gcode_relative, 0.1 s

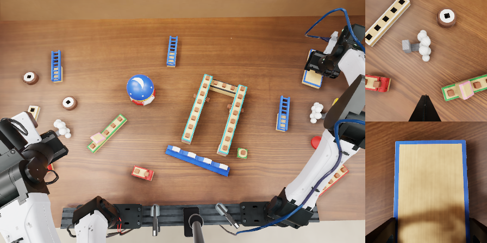R 512 -489 22, 40 -17 -90, -39 -92 0, 63. L 195 377 189, 48 30 -82, 53 -85 0, 0. Camera 61 29 780, 30 -1 -95, -2 -100 0

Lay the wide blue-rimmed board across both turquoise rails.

T1 G91 G1 X0.9 Y-0.6 Z4.0 A-0.1 B-0.2 C0.0 S21.7
